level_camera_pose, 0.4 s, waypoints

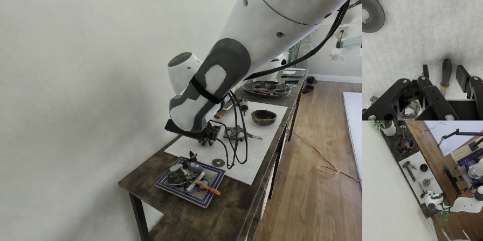R 66 388 589, 23 93 29, -81 1 59, 42. Camera 408, -3 45 89, 100 7 0
R516597397523593529419501559042

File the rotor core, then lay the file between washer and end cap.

R515598398521594527420501560038
